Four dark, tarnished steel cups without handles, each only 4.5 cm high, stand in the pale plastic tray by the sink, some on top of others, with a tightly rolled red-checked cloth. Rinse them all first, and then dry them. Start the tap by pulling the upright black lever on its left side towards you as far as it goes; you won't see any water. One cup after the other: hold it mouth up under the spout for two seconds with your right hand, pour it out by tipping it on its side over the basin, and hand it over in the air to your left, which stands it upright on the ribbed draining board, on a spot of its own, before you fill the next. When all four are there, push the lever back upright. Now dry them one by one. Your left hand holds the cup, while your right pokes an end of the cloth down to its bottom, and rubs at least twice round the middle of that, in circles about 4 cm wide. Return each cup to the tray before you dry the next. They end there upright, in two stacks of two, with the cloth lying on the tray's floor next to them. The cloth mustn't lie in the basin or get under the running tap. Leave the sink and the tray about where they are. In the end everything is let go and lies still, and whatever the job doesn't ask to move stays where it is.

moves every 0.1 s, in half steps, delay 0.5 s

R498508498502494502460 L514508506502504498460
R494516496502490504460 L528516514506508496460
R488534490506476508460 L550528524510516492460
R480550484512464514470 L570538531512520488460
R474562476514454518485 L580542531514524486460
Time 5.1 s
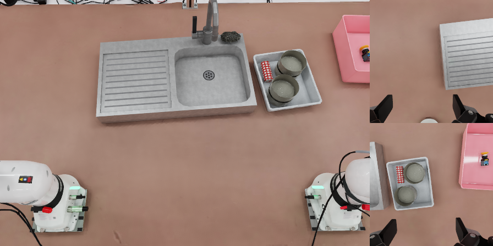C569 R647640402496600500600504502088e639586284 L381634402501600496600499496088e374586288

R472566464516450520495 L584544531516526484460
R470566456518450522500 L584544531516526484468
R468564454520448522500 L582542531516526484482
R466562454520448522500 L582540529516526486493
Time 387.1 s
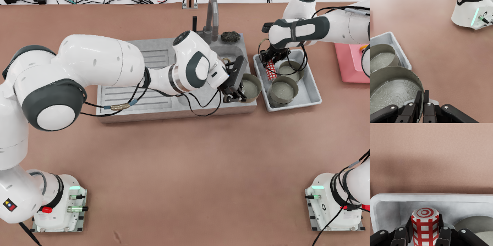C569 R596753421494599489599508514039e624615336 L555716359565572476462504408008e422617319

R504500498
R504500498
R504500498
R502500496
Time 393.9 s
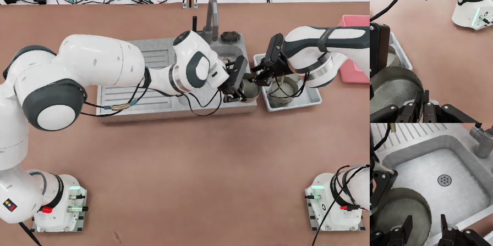C569 R561714384443580521537502593047e628587288 L555716359565572477462504408008e422617319

R500510508502508500500
R502510508502508500500
R502510508500506498500
R502510508500506498500
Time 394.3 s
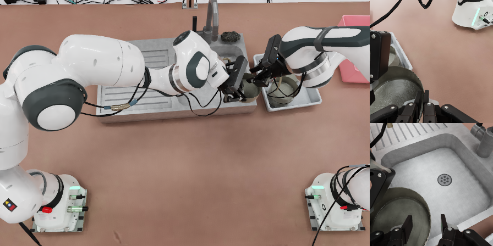C569 R561715384444580521536502593047e627588290 L555716359565572477462504408008e422617319

R502510508500506498500
R502510508500506498500
R502510508500506498500
R502510508500506498500
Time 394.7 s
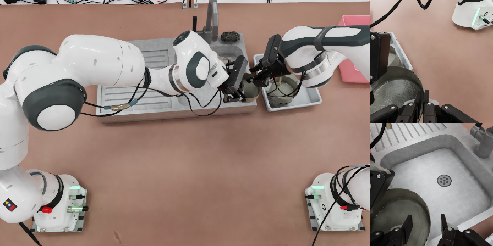C569 R561715384443580521537502593047e627588290 L555716359565572477462504408008e422617319

R502510506500506498500
R500508504
R500504504
hold
R502498504
R502498502
hold
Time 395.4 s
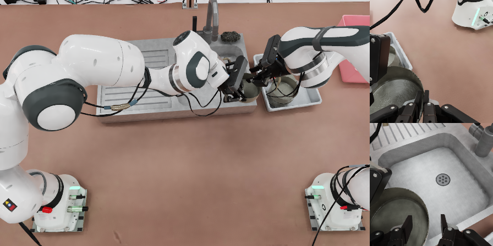C569 R561716385445580522538501593047e627588291 L555716359565572477462504408008e422617319

hold
hold
R502498502500502500460
R502498500500502500460
R500498500500502500460
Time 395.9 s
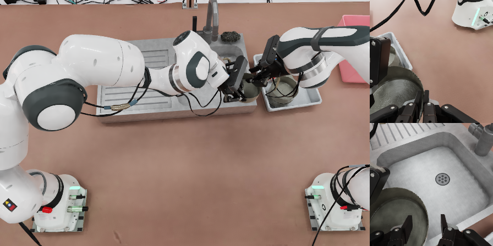C569 R561717385445580522538501592047e626588291 L555716359565572477462504408008e422617319

R500498500500500502471
R502498500500500502486
R502498500500500502493
R502498500500500502493
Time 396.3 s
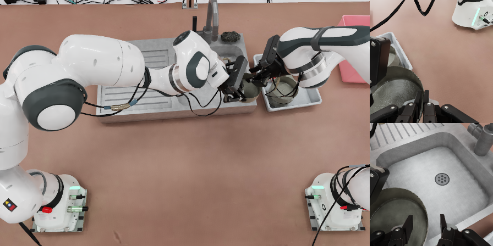C569 R561716385445580523539501592030e626588291 L555716359565572477462504408008e422617319

R502498500500500502493
hold
hold
hold
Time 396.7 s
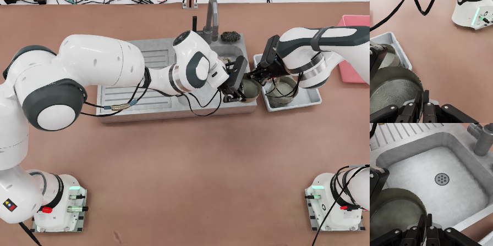C569 R561717385445580523539501592008e626588291 L555717359565572477462505408008e422617319

hold
L500500498500500498533
L500500498500500498533
L500500498500500498533
L500500500500500500522
R496498496 L498502502500498500510
R496498496
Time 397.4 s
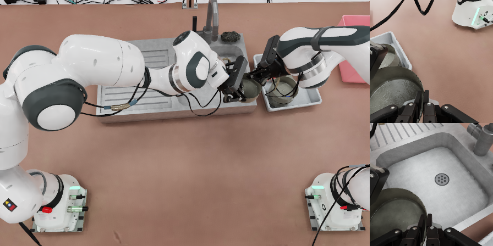C569 R561717385444580523539501592008e626588291 L555717359565572477462505408008e422617320

R496498498
hold
hold
hold
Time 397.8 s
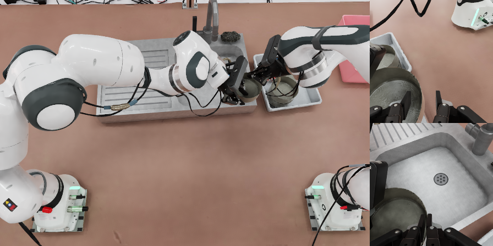C569 R561717386444580523540501592008e626588291 L555716358565572476462504408041e422617320

hold
hold
L490486502
L482472506
L466448510
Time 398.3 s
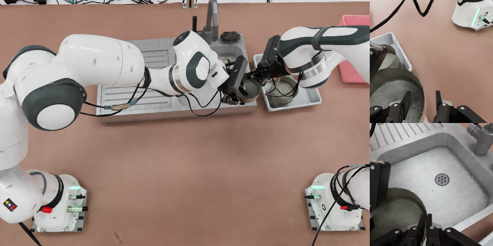C569 R561717385444580523539501592008e626588291 L555717359565572477462505408041e422617320

L452424512
L442412509
L428408499
L418410493
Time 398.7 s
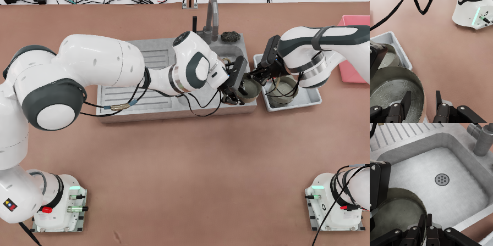C569 R561716385444580523539501592008e626588291 L554716360566572477463505407041e420616319

L428432485
R514500508 L420448477
R528502516500498498493 L414460469
R550504530500494498493 L406468463
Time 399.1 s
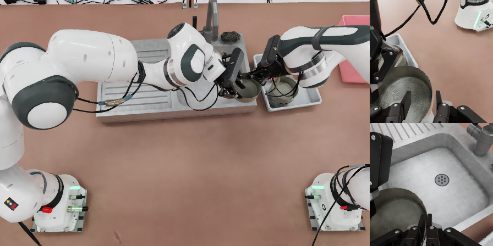C569 R561716385444580523539501592008e626588291 L550708364567571478463506407041e417612318

R568506541500492498493 L398470461
R578508551500492500493 L400470461
R582512555498492500493 L408470463502506500500
R580516555498492500493 L422472465
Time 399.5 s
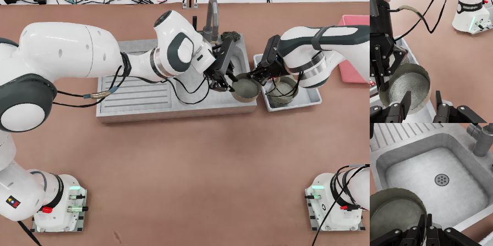C569 R562716386444580523539501592008e627588292 L539699364566572478464505407041e409603313

R576522555498492498493 L434474469
R574524555498490498493 L444476472
R572526555498490498493 L452476474
R573526557498490498493 L456478476
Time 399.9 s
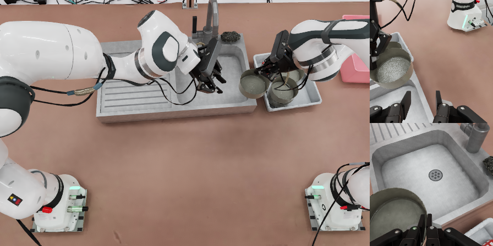C569 R573716392443580521535500594008e629588294 L527697361566572478464504407041e402598308

R575526557498490498493 L460476478
R575526557498490498493 L470478480
R575526557498490498493 L478478484
R575526557498490498493 L486480486
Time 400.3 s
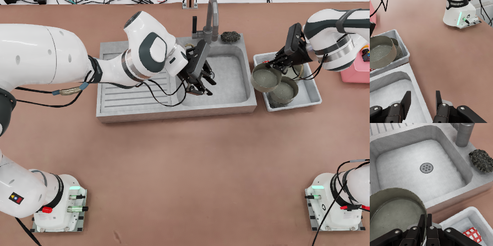C569 R584716399443580519531500595008e631589297 L521696359565573478464505407041e398594304

R575526557498490498493 L490480486
R575526557498490498493 L492482488
R573526557496490498493 L492480488
R552524544496494500493 L492480488
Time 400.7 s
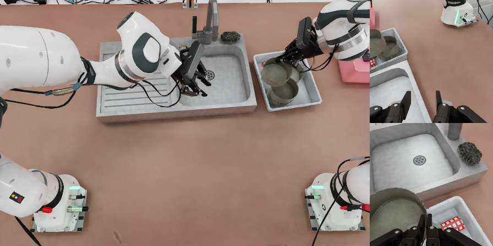C569 R595718406442580516527500596008e634591304 L517696358565573478464505407041e396593301

R544524540496494500493 L492480488
R538524534498494498493 L492480488
R530520526498494498493 L492480488
R530518524498494498493 L492482490
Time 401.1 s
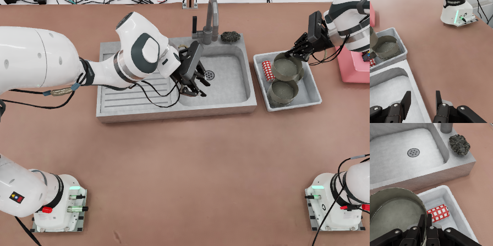C569 R606719413442580514523500597008e636594310 L517696358565573478464505407041e396593301

R528518522498494498493 L494488492
R524518518 L496494496
R522518518
R520518516
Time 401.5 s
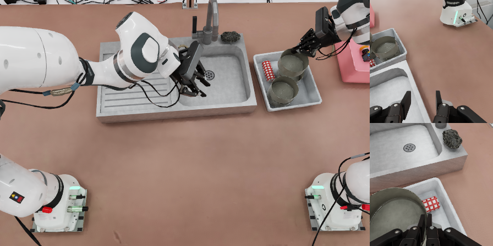C569 R613720418441580512521500598008e638596315 L517695357565572477463505407041e396592300

R520518514 L502504500
R516518512 L502504502
R516518512496496498493 L504504502
R518518512496496498493 L504502502
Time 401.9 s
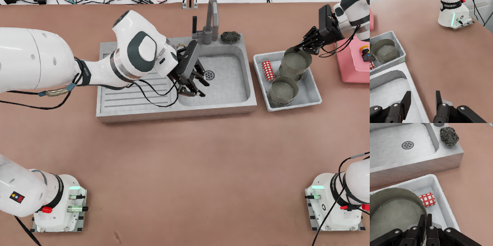C569 R616720420441580512519500598008e639598317 L515693356566572477462505408041e395592299

R518518512 L504502502
R514518510 L504502502
R510518508 L504502502
R506516506 L504502502
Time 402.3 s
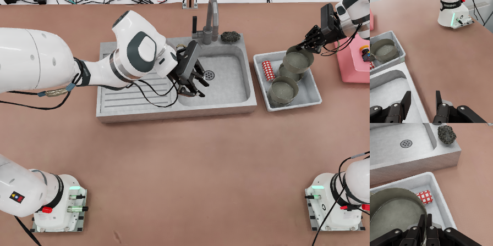C569 R618721422441580512519500598008e639599319 L515693356566572477462505408041e395591299

R504516504 L504502502
R504514502 L504502502
R504516502 L504502502
R504516502 L504502502
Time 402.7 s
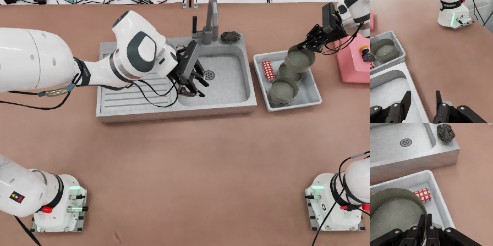C569 R620721423441580511519500598008e640599320 L515693356566572477462505408041e395591299

R504516502 L504502502
R504516502 L504502502
R504516502 L504502502
R504514502 L504502502
R504510504 L504502502
R502504502 L504502502
L504502502
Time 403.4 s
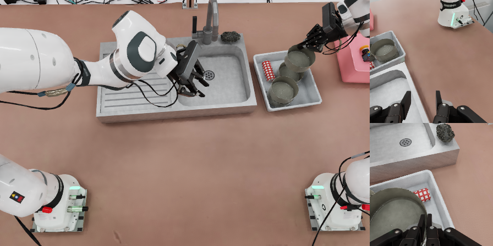C569 R620721423441580510518501598008e640600320 L515693356566572477462505408041e395591299

L504502502
R500496500 L504502502
R500496500 L504502502
L504502502
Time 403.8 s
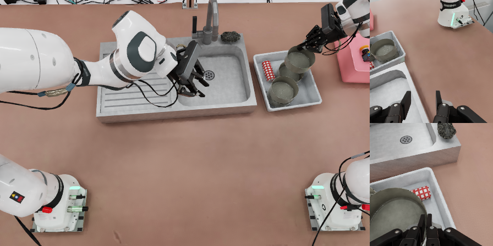C569 R620723423441580509517501598008e640600321 L515693356566572477462505408041e395591299

L502502504
hold
hold
hold
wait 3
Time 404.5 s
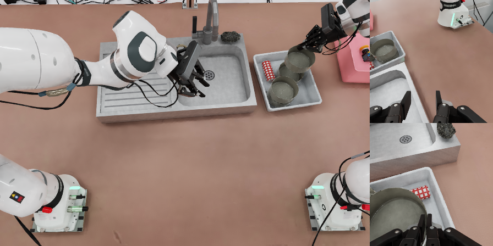C569 R620723424441580509517501598008e640601322 L516693356566572477462505408041e395592299

R500510498
R500522498
R502540498
R502558498
R502552500
R502552504
R500546508
R498532512506500502493
R496530516506502502493
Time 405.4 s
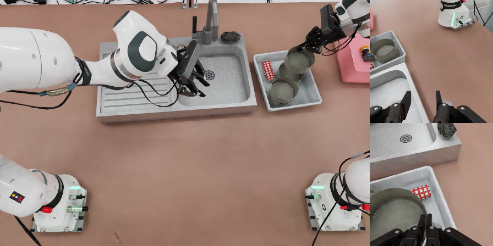C569 R621726423441581508517503598008e640602323 L516693356566572477462505408041e395592299

R494528518506502504493
R494522518508502504493
R494524518508502504493
R494524516508504504493
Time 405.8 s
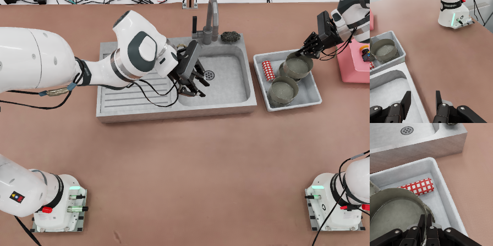C569 R622733421442581506516504599008e640604326 L516693356566572477462505408041e395592299

R494524516508504504493
R492524516506504502493
R492526516506502502493
R492520516506502502493
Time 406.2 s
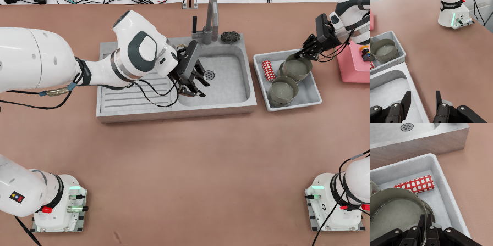C569 R622735421442581506516504599008e640605328 L516693356566572477462505408041e395592299

R492516516506502504493
R494512516508502504493
R494508514508504504493
R494506514508504504493
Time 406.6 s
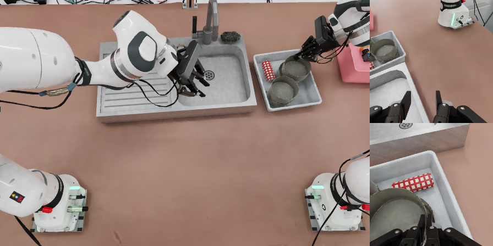C569 R622738421442581506516504599008e640606329 L516693356566572477462505408041e395592299

R494506514506504504493
R492506512506502502493
R492506512506502502493
R492506512506502502493
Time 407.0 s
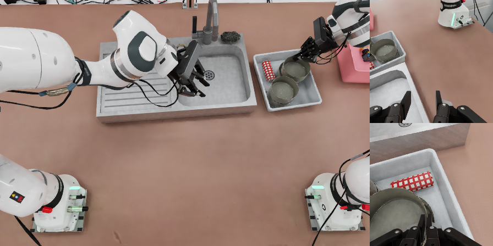C569 R622739421442581506516504599008e640607330 L516693356566572477462505408041e395592299

R494506512506502502493
R494506512506502502493
R494506512506502504493
R494506510506502504493
R496506510506504504493
R496506510504504502493
R496506508
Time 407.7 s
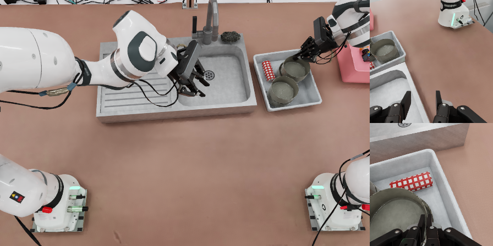C569 R621739422442581506516504599008e640607330 L516693356566572477462505408041e395592299

R496506508
R496506508
R496506508
R496504508
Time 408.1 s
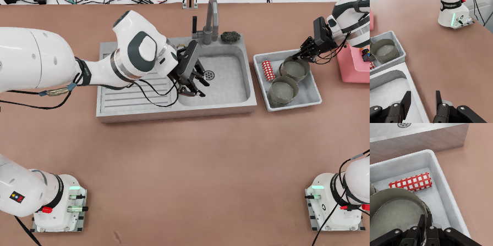C569 R621739422442581507516503599008e640607330 L516693356566572477462505408041e395592299

R496504508
R496504506
R496504504
R496504504
R498504502
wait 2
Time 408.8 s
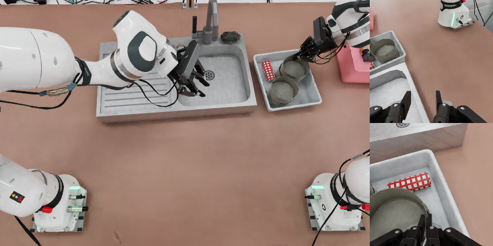C569 R621739422442581507517503599008e640607330 L516693356566572477462505408041e395592299

R500502502502500502534
R500502500502500500534
R500502500502500500533
R498502498500500500521
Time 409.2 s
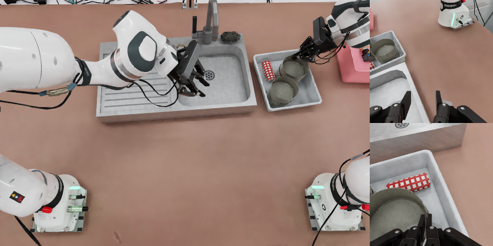C569 R621740423442581508517502598008e641607330 L516693356566572477462505408041e395592299

R498502498500498500509
R500502496
R500502496
hold
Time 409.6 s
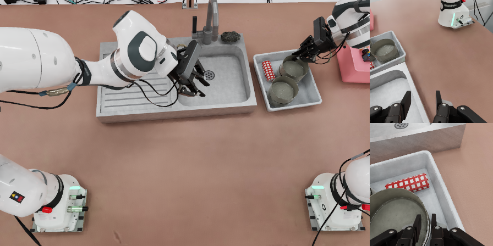C569 R621740423441580509518502598032e641608330 L516693356566572477462505408041e395592299

hold
R500502496
hold
hold
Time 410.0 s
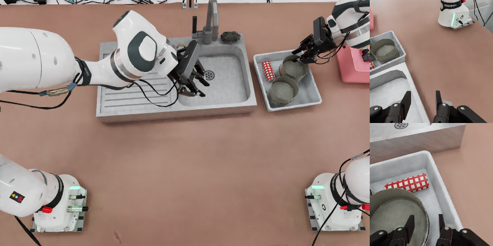C569 R621740423441580509517501598041e641608330 L516693356566572477462505408041e395592299

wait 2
R506486496
R510472494
R524436490
R538400486
R550370474
R560352461
R562354443
R561364425496504498500
R559376415494504496500
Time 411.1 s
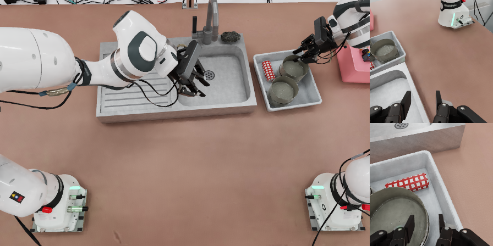C569 R623737424441580509516501599041e642606328 L516693356566572477462505408041e395592299

R557384410494504496500
R543404422494502498500
R533424434494502498500
R518454450494502498500
